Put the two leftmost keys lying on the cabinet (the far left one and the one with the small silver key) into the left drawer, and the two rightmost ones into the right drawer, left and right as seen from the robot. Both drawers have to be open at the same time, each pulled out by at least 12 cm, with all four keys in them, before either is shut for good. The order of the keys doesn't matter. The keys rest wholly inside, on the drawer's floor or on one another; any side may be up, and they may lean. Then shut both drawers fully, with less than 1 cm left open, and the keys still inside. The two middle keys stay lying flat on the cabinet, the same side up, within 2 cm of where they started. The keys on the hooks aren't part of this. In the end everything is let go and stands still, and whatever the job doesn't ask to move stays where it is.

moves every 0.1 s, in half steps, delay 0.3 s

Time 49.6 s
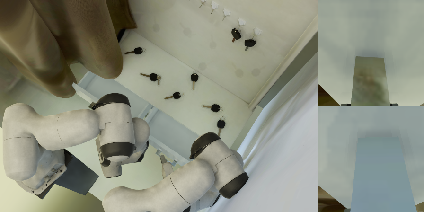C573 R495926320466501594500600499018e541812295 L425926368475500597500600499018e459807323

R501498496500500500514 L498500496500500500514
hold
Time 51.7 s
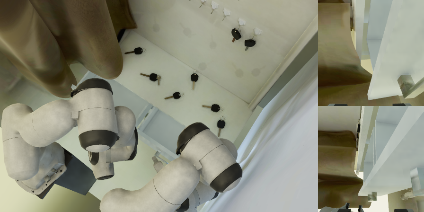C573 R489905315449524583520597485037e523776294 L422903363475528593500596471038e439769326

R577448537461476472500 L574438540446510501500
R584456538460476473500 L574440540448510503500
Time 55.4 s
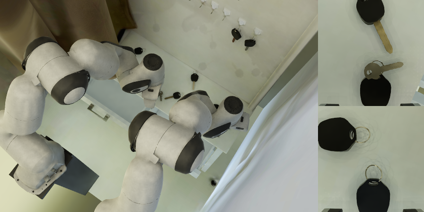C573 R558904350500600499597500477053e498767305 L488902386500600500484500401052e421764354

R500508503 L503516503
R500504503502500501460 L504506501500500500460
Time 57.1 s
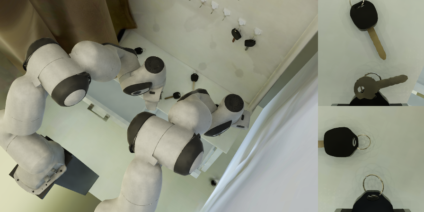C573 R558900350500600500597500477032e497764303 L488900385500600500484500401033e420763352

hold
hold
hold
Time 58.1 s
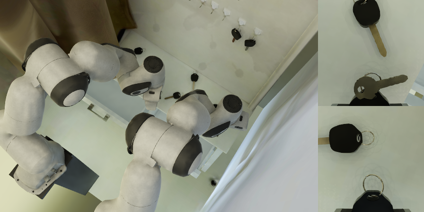C573 R554899349500600500596500472032e495761300 L486899385500600499495499400033e419761351

R418488469501520496490 L452488501503448497490
R424492472501520493490 L450490500501446498490
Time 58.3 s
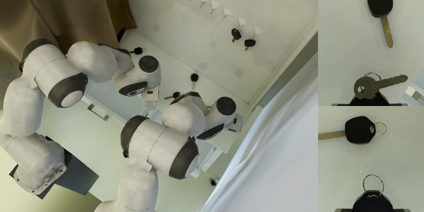C573 R546897346501600501594500465032e491758297 L481898385501600500513499401033e417759350

R428502470501520490490 L453490499501448498490
R428506473499518489490 L453488499503448497490
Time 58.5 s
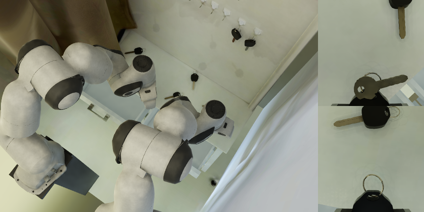C573 R537895343502600502591499458032e487755294 L476897385502600501532500405033e416757348

R444520476498514490490 L443492496503450497490
R456532483498510493490 L436494495501456498490
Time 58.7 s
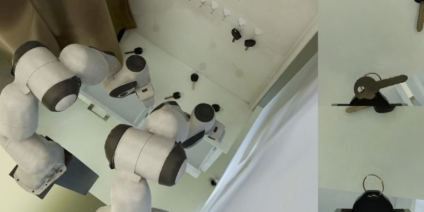C573 R529895340505600501587496451032e482753292 L471896386502600501551500414033e414755346

R481554492500506497490 L429506494501464498490
R493570496 L426516494501472498490
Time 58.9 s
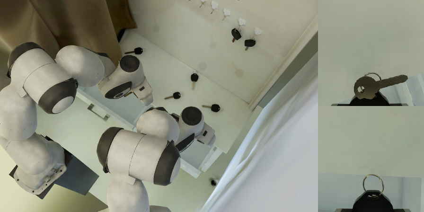C573 R522897337508600500584493446032e479753293 L465895385503600502567500426033e412753344

R503580503 L439546495503482500490
R503582505 L456566496501488498490
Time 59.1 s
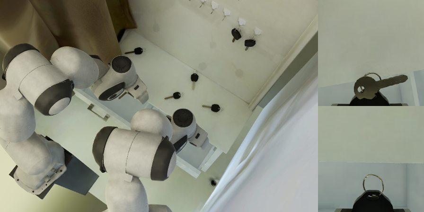C573 R519901335510600499583492444032e479755297 L458895385503600503577500436033e410752343

R499582507 L486594498
R499582504503502503490 L499604502
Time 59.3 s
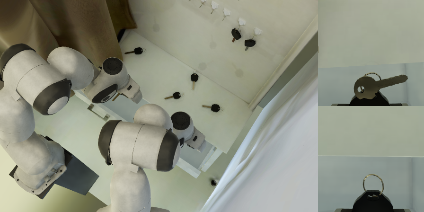C573 R519910335510600499583491444032e483761303 L450898384502600503581500442033e410753344

R502580504505502504490 L508608507
R505578504505500504490 L506606505
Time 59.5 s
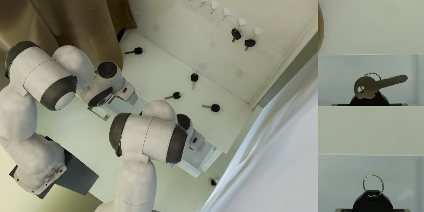C573 R519918335509600499583492444032e489768309 L447908383503600503583500444033e415759350

R503566503505498504490 L505596504
R498558506506500505490 L503586503
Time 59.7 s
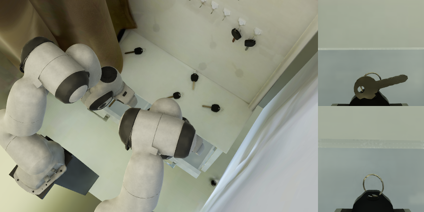C573 R518926335508600500582493444032e496775313 L448919383503600503583500444033e422768357

R499540504506500505490 L503564503
R503530503503500505490 L503548503
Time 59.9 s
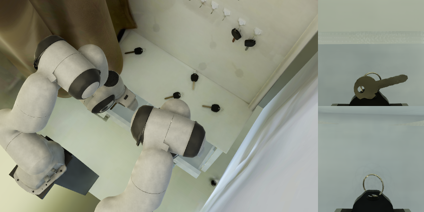C573 R519934335507600501583495444032e502782315 L448930383503600503583500444033e427777362

R500516503 L503524503
R498510506503500503490 L503514503
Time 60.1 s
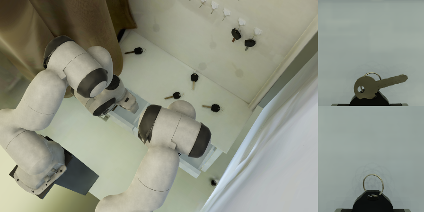C573 R519939335505600503583498444032e507786315 L448937383503600503583500444033e430784365

R497506503502500501514 L502506501500500500514
R502506501502500501510 L502504501500500500510
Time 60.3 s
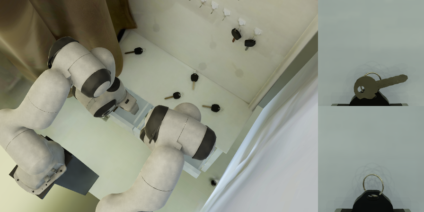C573 R519940335504600503583499444032e509788315 L448940384503600504583500444033e432788366

R502502501502500501509 L502504501500500500509
hold
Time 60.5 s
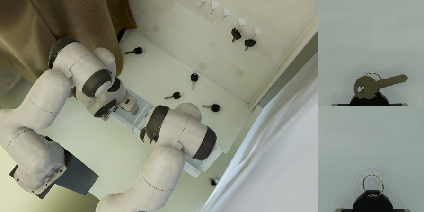C573 R518941335503600504583500444032e510789315 L448941384503600504583500444033e432788366

hold
hold
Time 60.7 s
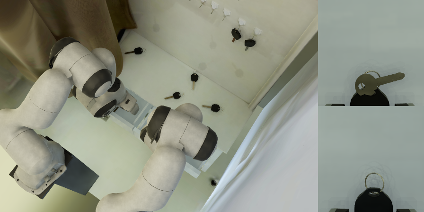C573 R519941336503600504583500444042e510789315 L448941384503600504583500444043e432789366

hold
hold
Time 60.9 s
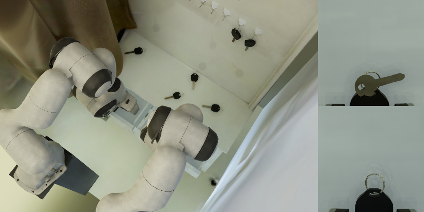C573 R519941335503600504583500444041e511789315 L448941384503600504583500444042e432789366

hold
hold
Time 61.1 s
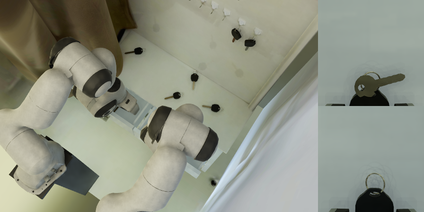C573 R519941336502600504583500444041e511789315 L448941384503600504583500444042e432789367

hold
hold
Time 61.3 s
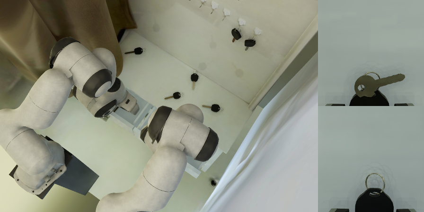C573 R519941335502600504583500444041e511789315 L448941384503600504583500444042e432789367

R500492500 L500490500
R500484500 L498478499
R498460499 L498450496
R497442497 L497430495
R495420496 L498406493
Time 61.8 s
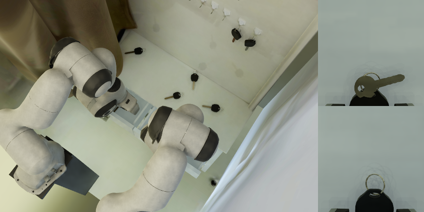C573 R519940336503600505583500444041e511788314 L448940384503600504583500444042e431787366

R495410496 L498392493
R497404495 L510388495
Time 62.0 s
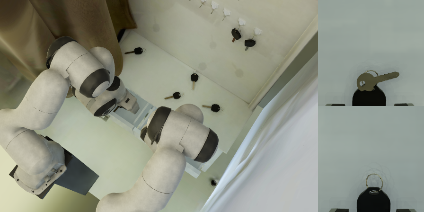C573 R519935336502600505583501444041e509783312 L448933384503600504583500444042e429781363

R498402496498502499500 L521394497502502501500
R505414504498510499500 L544412504502506501508
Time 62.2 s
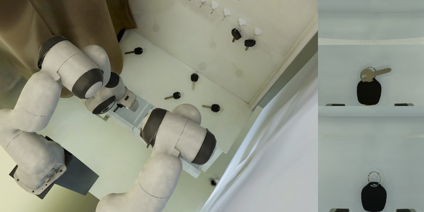C573 R519925336503600505583501444041e505774308 L448922384503600504583499444042e424771358

R510428513498514499500 L557422510500508500508
R521450531500522497513 L569444533499514502506
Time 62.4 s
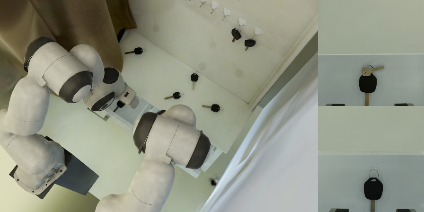C573 R519915336503600505583500444041e498765303 L451911384503600504582500443042e419761351

R530462542500530497513 L569460551499520502500
R540476555501536498508 L557484572500528500500
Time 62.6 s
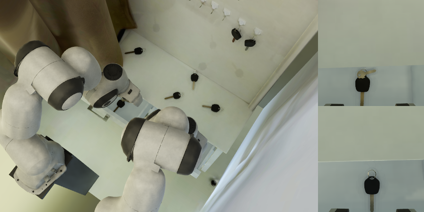C573 R520907337504600505580500440041e492759298 L457902384504600504580500440049e415756346

R543484561503542497500 L542496583501534498500
R547490562501542496500 L512504597500532500500
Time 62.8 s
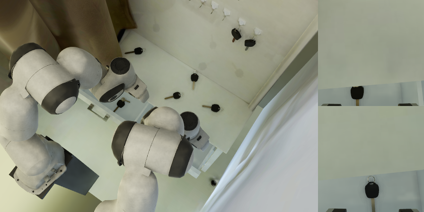C573 R523903342506600505572499431053e487757297 L465897390504600504575500434049e414755345

R544490562501542496500 L493504600500530500500
R542484565501540496500 L469500597500524500500
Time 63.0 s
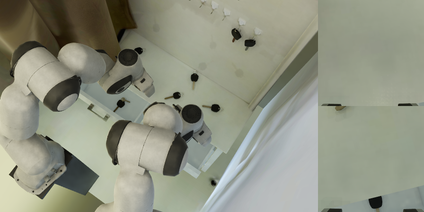C573 R528901348507600506560500420053e484758299 L469897398505600504566500425049e414757349

R544486559500540497500 L453498594500518500500
R535490548500534497500 L456496576500514500500
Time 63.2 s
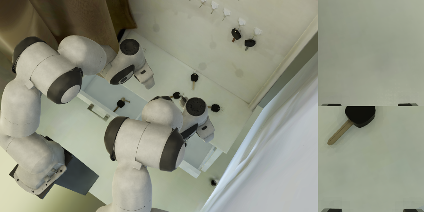C573 R533900355510599505547500412053e482760303 L469897409505600503557500418049e413760355

R527492542500526497500 L465496562500510500500
R516494524501518498500 L479500537500506500500
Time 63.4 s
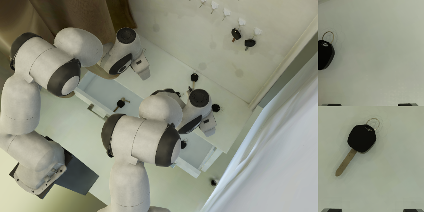C573 R538898361512599504533500406053e480763306 L464897419506600503551500414049e410762359

R511494515500510500500 L486500525500504500500
R503496505 L495500509
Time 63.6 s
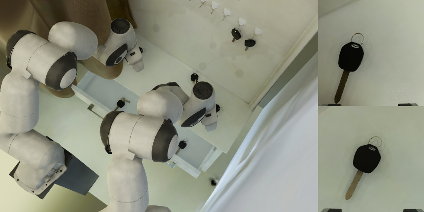C573 R541898365514599503523500403053e479765308 L460896426506600503548500412049e408763362

hold
hold
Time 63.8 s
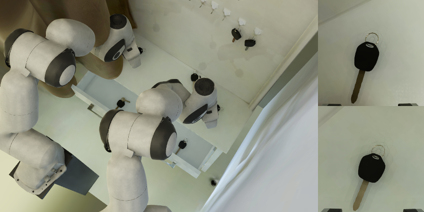C573 R543897367514599503520500402053e479766309 L458896429506600503547500412049e407763364

hold
hold
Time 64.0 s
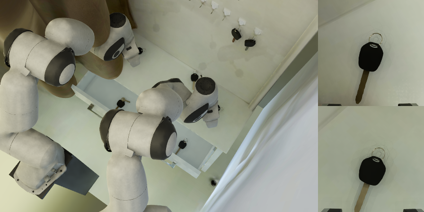C573 R543897367514599503519500402053e479766309 L458896429506600503546500411049e407763364

hold
hold
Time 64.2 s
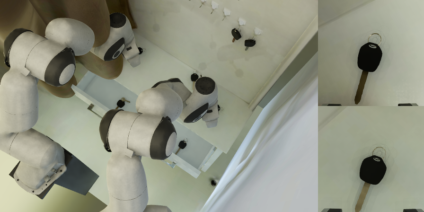C573 R543897367514599503519500402053e478766309 L458896429506600503546500411049e407763364

R504504501500502500500 L506504502
R510508501500504500500 L510508506501498498500
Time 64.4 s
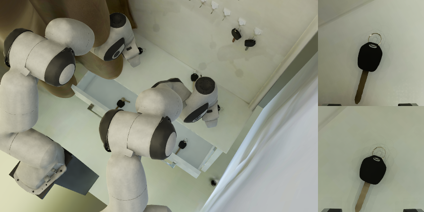C573 R543897367514599503519500402053e478766309 L458896429506600503546500411049e407763364

R525518505500508500500 L525518514504494495500
R535526509500510500500 L536526520504492493500
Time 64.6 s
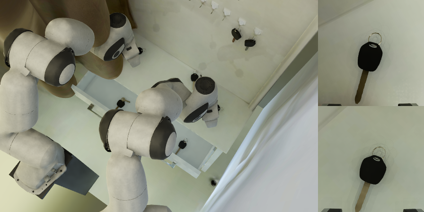C573 R543897367514599503519500402053e478766309 L458896429506600503546500411049e407764364

R539532510500508500500 L541534522504492493500
R535536509502508501500 L540536524502494494500
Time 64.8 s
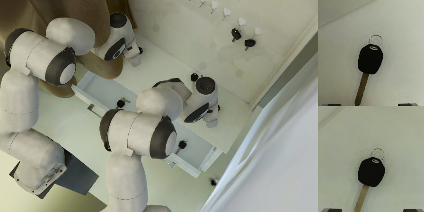C573 R545898367514599502516500401053e479768311 L460898430507600504548500412049e408765365

R523530507502506501500 L530532518
R516526506 L519526511501498498500
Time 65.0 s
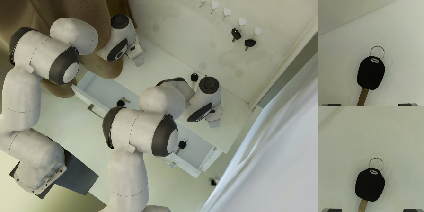C573 R549902368515599501512499401053e481771313 L464901433510599506551500414049e410769368

R506516505 L509516508
R502510504 L505510504
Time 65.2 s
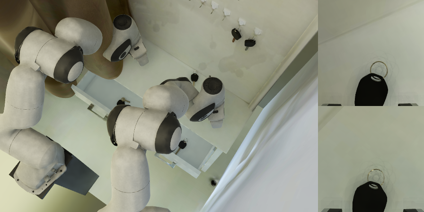C573 R552905368514599501510499400053e483774315 L468905434511599506552499414049e412772370

R502504501502500501460 L503504503500498500460
R502502501502500501460 L502500501501498498460
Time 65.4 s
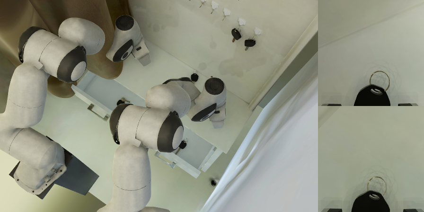C573 R553907369514599501510499400053e484776316 L469907435511599507552500415049e413774371

R502502501502500501471 L502500501501500498473
R499504502502500501475 L500502500500500500476
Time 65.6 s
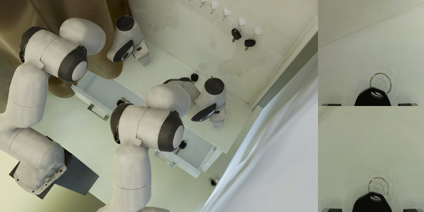C573 R553907369514599501510499400037e484776316 L469908435511599507553499415034e413775371

R499498502502500501475 L500498500500500500476
R498494499500500500475 L500492500500500500476
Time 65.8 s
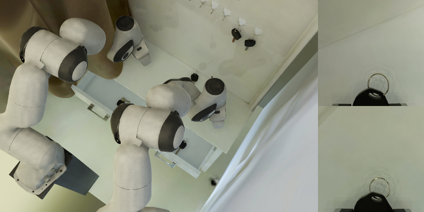C573 R553907369514599501510499400034e484776316 L469907435512599507553500415032e413775371

R497482497 L498480499
R498472496 L498472496
